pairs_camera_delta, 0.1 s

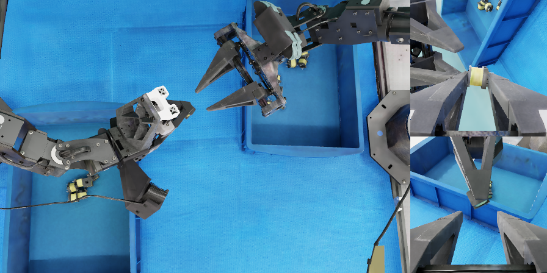R 3 -64 602, -84 53 11, -51 -85 15, 30. L -37 -38 601, 72 -33 61, -47 42 78, 15. Camera 802, 4 -21 -98

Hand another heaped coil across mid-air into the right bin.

R: position x=-4 y=+3 z=+1 grip=+1 | L: position x=+0 y=+0 z=+0 grip=-15
